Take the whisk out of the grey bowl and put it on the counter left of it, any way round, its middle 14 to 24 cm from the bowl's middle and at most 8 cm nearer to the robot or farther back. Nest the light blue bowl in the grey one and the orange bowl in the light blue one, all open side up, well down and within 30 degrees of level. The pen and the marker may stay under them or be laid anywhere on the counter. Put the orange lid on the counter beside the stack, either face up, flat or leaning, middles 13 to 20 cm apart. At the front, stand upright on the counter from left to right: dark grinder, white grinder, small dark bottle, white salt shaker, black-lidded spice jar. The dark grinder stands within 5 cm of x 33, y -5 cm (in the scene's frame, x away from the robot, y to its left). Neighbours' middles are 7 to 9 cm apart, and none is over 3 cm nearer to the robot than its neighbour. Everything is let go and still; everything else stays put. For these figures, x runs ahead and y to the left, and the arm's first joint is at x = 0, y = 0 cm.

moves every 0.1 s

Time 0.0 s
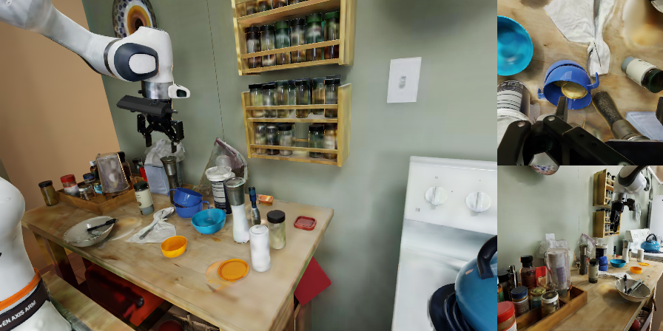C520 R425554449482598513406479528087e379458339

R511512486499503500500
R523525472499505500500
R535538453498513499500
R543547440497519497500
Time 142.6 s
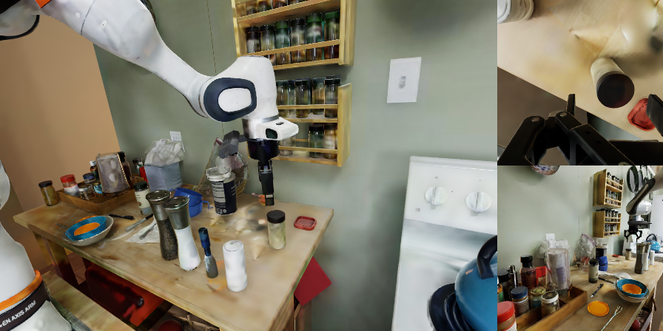C520 R507582406502600502501498600072e407465358

R521525524497504503500
R511520514497504503500
R504515508498503502500
R502508506499503502500
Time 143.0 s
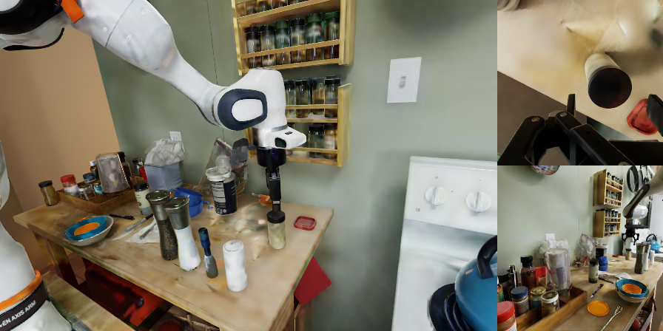C520 R510588408500600500501500600072e413469362

R502503506499503501500
R502501506499503501500
R502501506
R502501506
R502501506
R502501506
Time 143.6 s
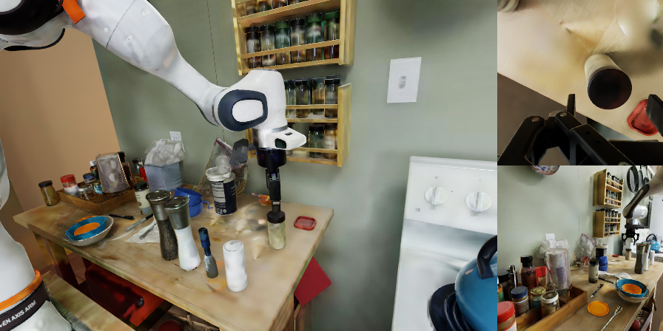C520 R510588408500600501502499600072e413469362

R502501506
R501501504
R500501502
hold
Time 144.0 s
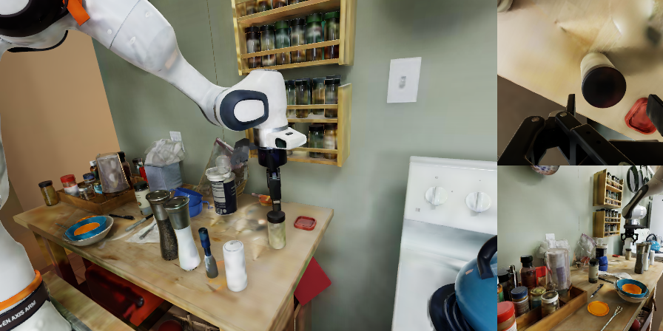C520 R511588410500600501503499600072e414469363

hold
hold
hold
hold
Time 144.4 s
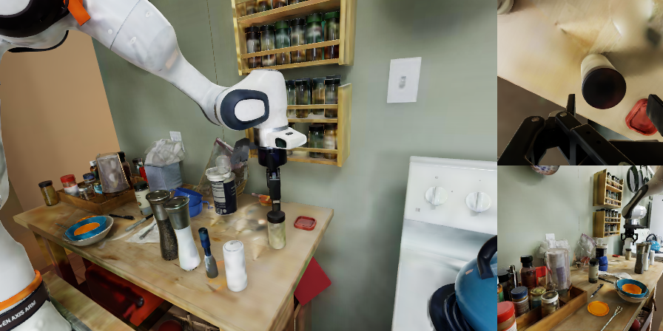C520 R510588410499600500504500600072e414469363

hold
hold
hold
R500518499
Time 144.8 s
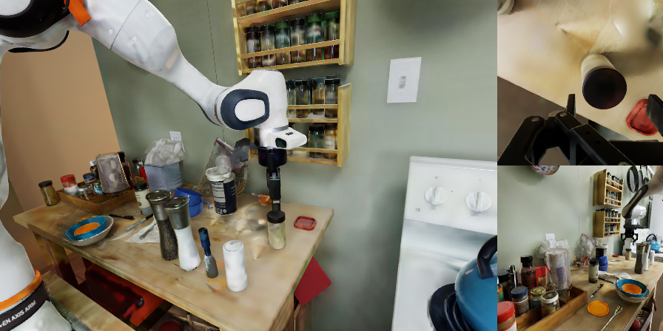C520 R510588410499600500504500600072e415470364

R500536499
R500540499
R502537500
R501525501
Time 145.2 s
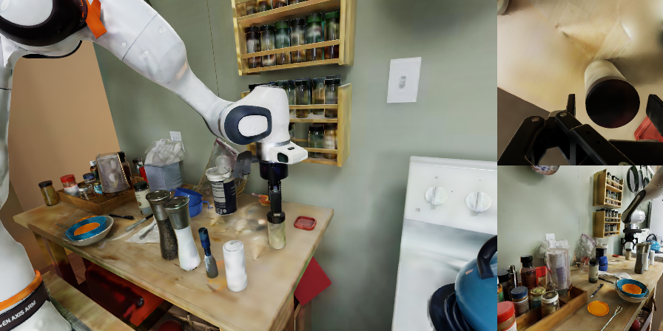C520 R510597409497600498504502600072e418473366

R501513501502500497500
R501504502502500497500
R500500502502500497500
R499500501502500498460
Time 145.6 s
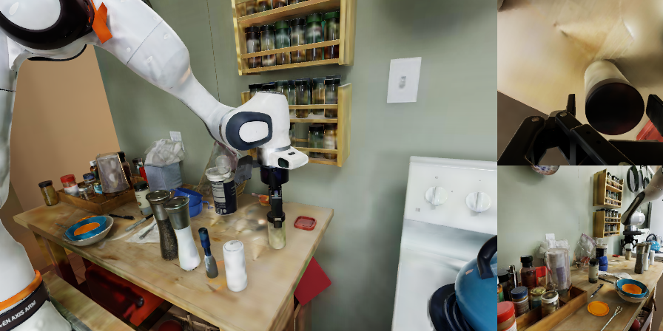C520 R511601410498600498504502600069e420474367

R499500501502500498460
R499500500502500498460
R499500501502500498460
R499500501502500498460
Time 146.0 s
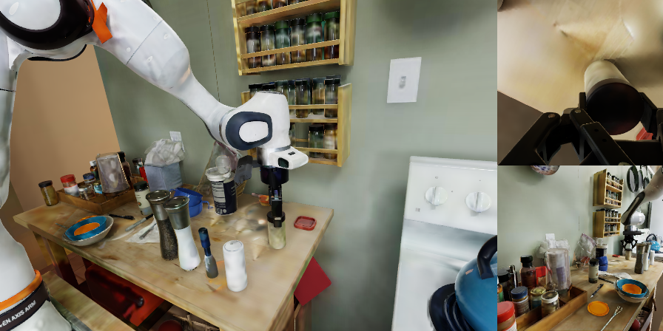C520 R511601410498600498504502600051e420474367

R499500501502500498460
R499500501502500498460
hold
hold
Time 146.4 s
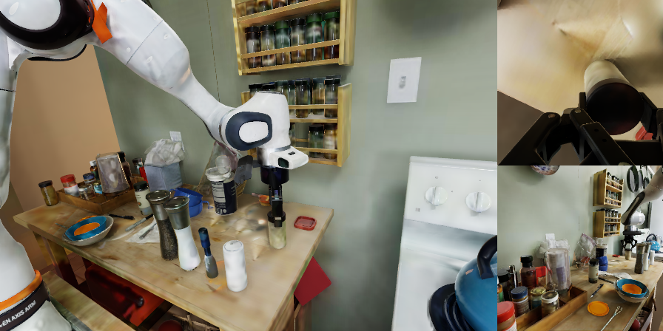C520 R511601410499600498504502600051e420474367

R498500500
R497500499
R496487499
R496473499
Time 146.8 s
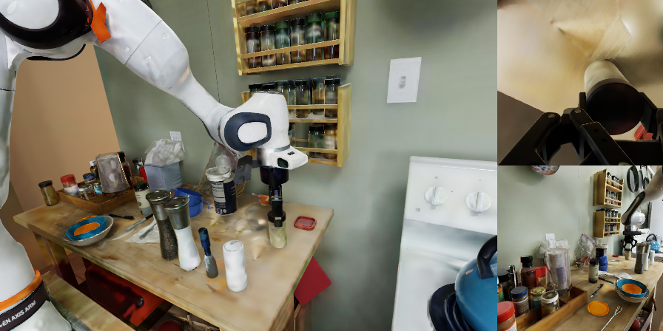C520 R511601410500600499504501600051e419474367

R497467499
R496463498
R494471497
R494480496
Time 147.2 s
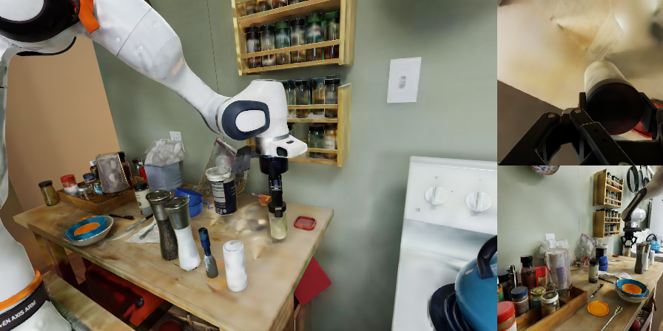C520 R512593411502600501504499600051e416471365

R494489496
R494493496
R496495497
R496495497
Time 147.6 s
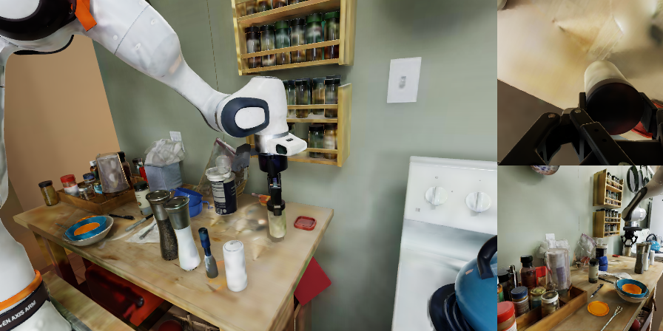C520 R511592410501600500504500600051e416471364

R497495498
R497495498
R497495498
R497495497
R497495497
R498495498
R498495498
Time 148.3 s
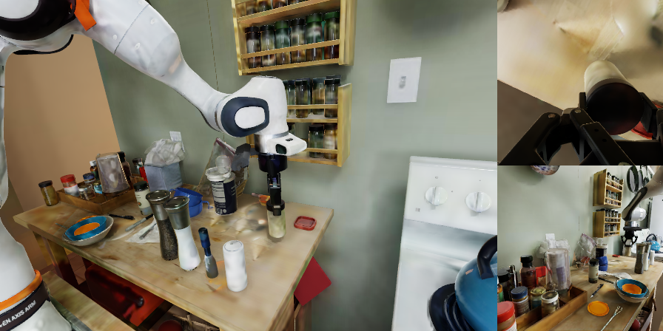C520 R511592410500600500504500600051e416470364

R498495498
R498495498
R498495498
R498496498
R499496498
R500497499
